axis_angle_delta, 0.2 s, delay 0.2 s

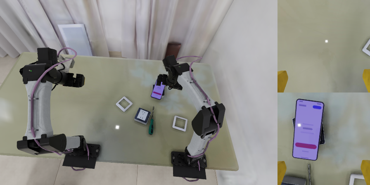R 389 -166 175, 31 -2 -95, -11 -99 -2, 94. L 283 352 306, 49 0 -87, -2 -100 -1, 94. Camera -104 -5 914, 50 2 -87, 8 -100 3

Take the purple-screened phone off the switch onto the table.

right position: 2.9 3.6 -4.1; rotation: 0.01 0.63 -0.78 8.2
